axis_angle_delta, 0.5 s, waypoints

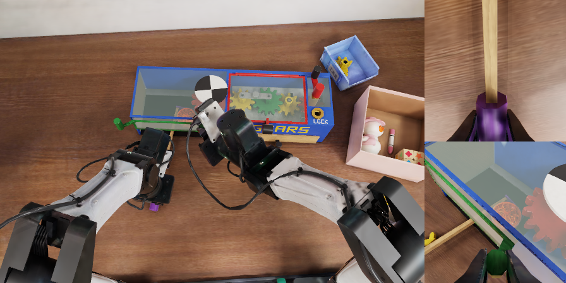R 365 38 125, 63 53 -58, 64 -77 -1, 16. L 241 163 26, 4 -1 -100, -22 -98 0, 20. Camera 28 23 885, 37 -1 -93, -5 -100 -1

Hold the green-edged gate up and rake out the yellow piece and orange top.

right position: 0.0 0.0 0.0; rotation: -0.41 -0.62 0.67 0.1; gripper: 1.1
left position: -5.2 2.8 0.2; rotation: -0.20 -0.02 -0.98 7.8; gripper: 0.8
